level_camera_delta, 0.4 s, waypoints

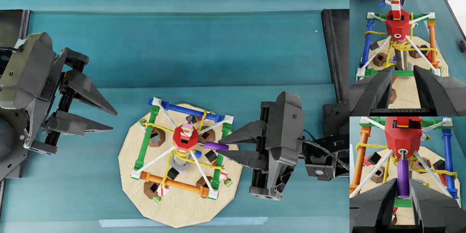R 89 531 100, -80 58 16, 21 3 98, 13. L -100 459 130, 84 50 -22, -24 -3 -97, 20. Camera 775, 1 96 28, 100 -1 0

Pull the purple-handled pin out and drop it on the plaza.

R513502496500500500496 L500500500500500500499
